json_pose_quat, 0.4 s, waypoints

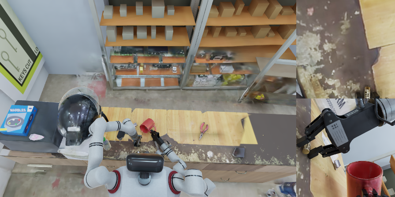R 393 -39 83, 79 61 -10, 28 -20 94, 10. L 317 57 13, -4 -18 -98, 97 -25 0, 24. Camera -138 -9 1342, 55 0 -83, 2 -100 1
{"right": {"position": [0.393, -0.039, 0.083], "rotation": [0.190, 0.434, 0.603, 0.643], "gripper": 0.010}, "left": {"position": [0.317, 0.057, 0.013], "rotation": [0.058, 0.786, 0.610, -0.074], "gripper": 0.024}}

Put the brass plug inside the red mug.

{"right": {"gripper": 0.000}, "left": {"position": [0.319, 0.057, 0.012], "gripper": 0.000}}
